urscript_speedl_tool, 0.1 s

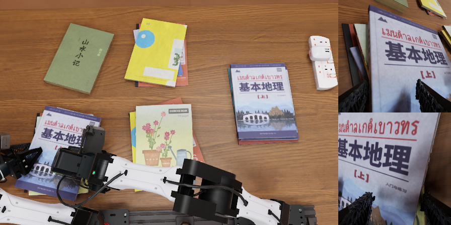R -260 843 150, -46 81 35, 87 50 -2, 53. L -411 847 172, 57 51 65, 81 -48 -34, 52. Camera 897, 0 95 32, 100 0 0

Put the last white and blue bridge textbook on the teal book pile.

speedl(in_tool([0.014, -0.002, -0.029, -0.09, 0.01, -0.02]), a=5) # right
rq_move(108) # right
speedl(in_tool([0.070, 0.042, -0.052, 0.05, 0.01, 0.03]), a=5) # left
rq_move(108) # left
